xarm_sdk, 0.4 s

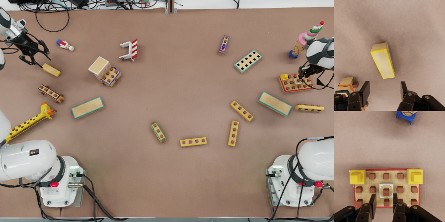R 458 -666 79, 2 1 -100, 14 -99 -1, 31. L 550 684 84, -25 -32 -91, 77 -63 1, 56. Camera -89 23 1038, 35 1 -94, 0 -100 -1
right.set_servo_cartesian([457.9, -665.6, 79.4, -179.4, -1.1, 8.0])
right.set_gripper_position(296)
left.set_servo_cartesian([550.4, 684.3, 83.8, 179.3, 24.3, 50.3])
left.set_gripper_position(528)

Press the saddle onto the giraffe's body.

right.set_servo_cartesian([457.8, -665.5, 79.4, -179.4, -1.1, 8.0])
right.set_gripper_position(288)
left.set_servo_cartesian([560.3, 705.1, 76.2, 179.9, 29.8, 61.9])
left.set_gripper_position(529)
